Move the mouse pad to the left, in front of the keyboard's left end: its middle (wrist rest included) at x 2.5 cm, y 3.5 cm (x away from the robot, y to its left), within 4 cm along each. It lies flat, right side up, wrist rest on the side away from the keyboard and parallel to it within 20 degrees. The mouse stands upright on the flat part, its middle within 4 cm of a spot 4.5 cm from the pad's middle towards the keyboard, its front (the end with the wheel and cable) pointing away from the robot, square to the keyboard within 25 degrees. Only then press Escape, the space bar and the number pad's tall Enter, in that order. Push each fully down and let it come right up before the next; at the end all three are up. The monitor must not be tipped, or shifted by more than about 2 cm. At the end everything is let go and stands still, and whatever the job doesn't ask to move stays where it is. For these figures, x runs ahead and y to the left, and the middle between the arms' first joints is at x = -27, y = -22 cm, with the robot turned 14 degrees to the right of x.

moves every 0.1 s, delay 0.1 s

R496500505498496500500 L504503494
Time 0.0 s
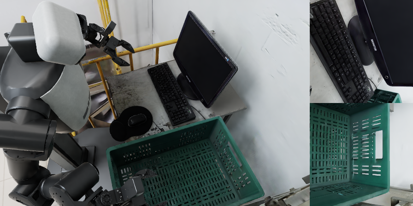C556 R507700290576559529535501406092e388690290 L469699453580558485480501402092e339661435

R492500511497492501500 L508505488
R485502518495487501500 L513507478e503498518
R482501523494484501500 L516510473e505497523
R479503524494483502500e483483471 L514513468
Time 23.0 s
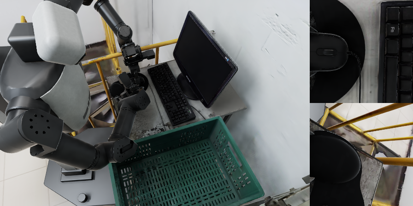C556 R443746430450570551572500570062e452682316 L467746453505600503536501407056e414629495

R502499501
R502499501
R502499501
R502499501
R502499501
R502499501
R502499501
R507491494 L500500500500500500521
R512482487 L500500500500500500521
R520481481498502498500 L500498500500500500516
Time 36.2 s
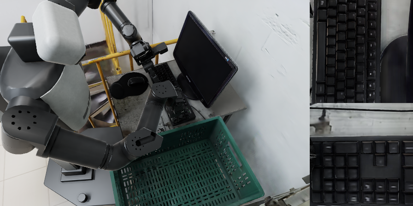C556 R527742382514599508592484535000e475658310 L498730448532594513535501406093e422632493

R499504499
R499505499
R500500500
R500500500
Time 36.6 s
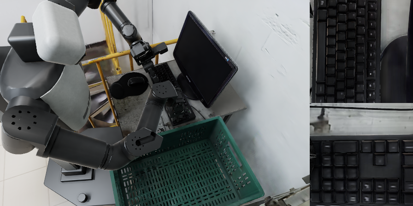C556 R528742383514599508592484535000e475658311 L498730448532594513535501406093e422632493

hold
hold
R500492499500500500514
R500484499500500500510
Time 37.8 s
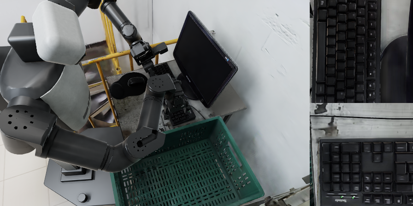C556 R526729382514599508592484535087e478653307 L498730448532594513535501406093e422632493

hold
hold
hold
hold
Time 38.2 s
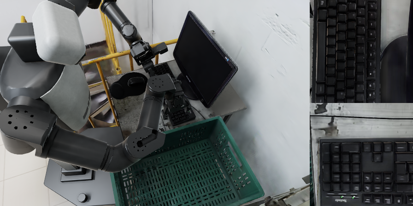C556 R526729382514599508592484535092e478653307 L498730448532594513535501406093e422632493

hold
hold
hold
hold
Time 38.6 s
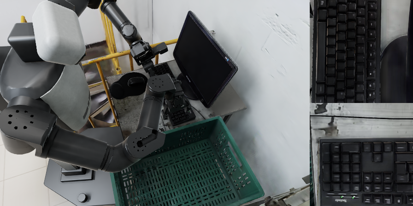C556 R526729382514599508592484535092e478653307 L498730448532594513535501406093e422632493

hold
hold
hold
hold
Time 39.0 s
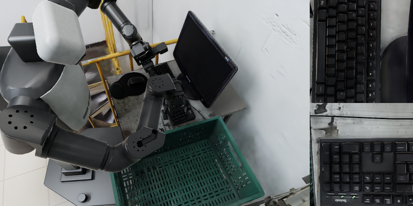C556 R526729382514599508592484535092e478653307 L498730448532594513535501406093e422632493

hold
hold
hold
hold
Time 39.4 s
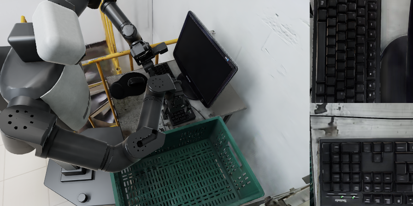C556 R526729382514599508592484535092e478653307 L498730448532594513535501406093e422632493

done
